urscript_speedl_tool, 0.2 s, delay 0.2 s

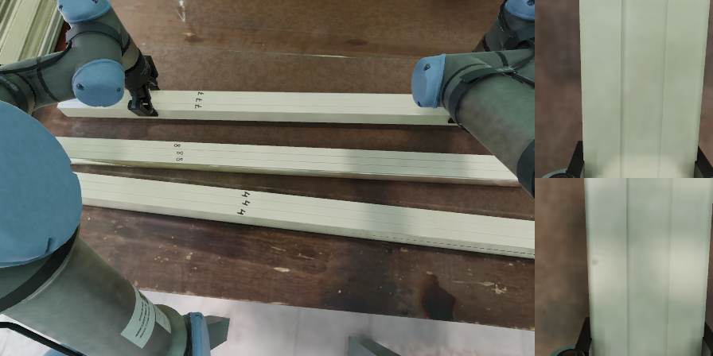R 368 727 408, 0 100 -1, -7 -1 -100, 54. L -332 726 454, 0 100 0, 6 0 100, 54. Camera 783, -7 94 33, 100 8 0

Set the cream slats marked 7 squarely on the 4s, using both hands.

speedl(in_tool([0.005, 0.046, -0.034, -0.01, 0.00, 0.03]), a=5) # right
rq_move(213) # right
speedl(in_tool([-0.004, -0.040, -0.032, 0.00, 0.00, 0.00]), a=5) # left
rq_move(216) # left
